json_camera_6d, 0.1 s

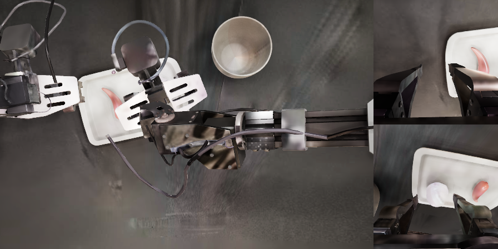R -53 -69 681, -14 -38 91, -92 40 2, 67. L -235 -41 675, 9 0 100, 99 -14 -9, 38. Camera 719, 0 -2 -100
{"right": {"position": [-0.053, -0.069, 0.681], "rotation": [0.373, 0.836, 0.403, -0.917, 0.398, 0.023], "gripper": 0.067}, "left": {"position": [-0.235, -0.041, 0.675], "rotation": [-0.136, -0.991, 0.012, 0.986, -0.136, -0.093], "gripper": 0.038}}

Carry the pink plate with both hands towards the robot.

{"right": {"position": [-0.033, -0.058, 0.636], "rotation": [0.268, 0.900, 0.345, -0.949, 0.307, -0.064], "gripper": 0.050}, "left": {"position": [-0.232, -0.044, 0.671], "rotation": [-0.141, -0.990, 0.010, 0.985, -0.141, -0.103], "gripper": 0.038}}
